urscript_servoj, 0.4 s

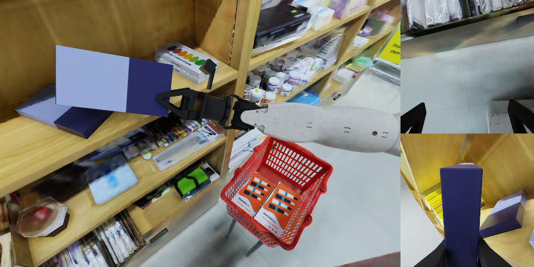R joints -25 -66 41 123 -104 6 20, 517 -104 85, 50 81 31, 78 -26 -57, 23. L joints -32 8 0 -99 0 38 0, 313 280 -546, 49 7 -87, -7 -99 -12, 83. Torso joints -253. Base. Head -34 50. Camera 182 17 373, 53 -36 -77, -56 -83 0
servoj([-0.4407, -1.1442, 0.7211, 2.1538, -1.8169, 0.1055, 0.3428]) # right
rq_move(189) # right
servoj([-0.5585, 0.1430, -0.0031, -1.7267, 0.0029, 0.6605, -0.0064]) # left
rq_move(21) # left
set_torso([-0.253])
set_base([0.000, 0.000, 0.0000])
set_head([-0.5925, 0.8760])

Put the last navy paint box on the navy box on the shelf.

servoj([-0.4727, -0.9869, 0.7069, 2.1979, -1.9354, 0.1033, 0.0078]) # right
rq_move(219) # right
set_head([-0.5925, 0.8775])
